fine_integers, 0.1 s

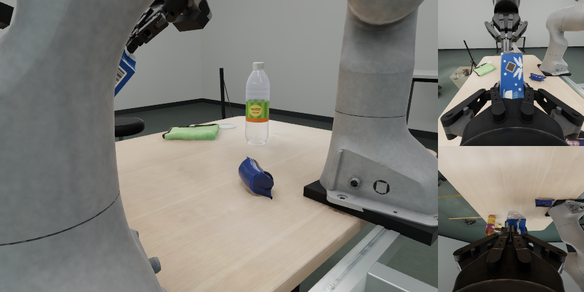R 348 18 261, 1 70 -71, -100 2 1, 1. L 337 106 196, -2 -93 -37, -100 2 0, 47. Camera -239 281 256, 74 -61 -29, -64 -77 -1
34843,1764,26086,-17395,17869,7275,128,33651,10556,19575,14632,-14999,9885,4720

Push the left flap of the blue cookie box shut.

34092,781,27871,-17354,17767,7268,4,33651,10556,19575,14632,-14999,9885,4729
